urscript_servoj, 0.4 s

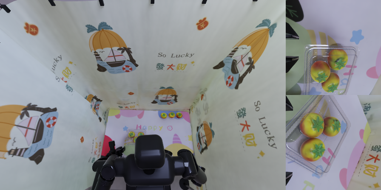R joints 25 -33 55 -121 -13 27 -26, 178 24 96, 61 47 -64, 61 -79 0, 99. L joints 69 22 19 -138 52 47 -1, 130 241 117, 43 -36 -82, 2 -91 41, 31. Camera 55 16 1454, 44 1 -90, -3 -100 -2
servoj([0.4387, -0.5677, 0.9674, -2.1163, -0.2203, 0.4750, -0.4617]) # right
rq_move(19) # right
servoj([1.1961, 0.3916, 0.3274, -2.4157, 0.8989, 0.8133, -0.0115]) # left
rq_move(182) # left

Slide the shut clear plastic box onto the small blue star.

servoj([0.4346, -0.5523, 0.9663, -2.0061, -0.2138, 0.3808, -0.4359]) # right
rq_move(47) # right
rq_move(180) # left
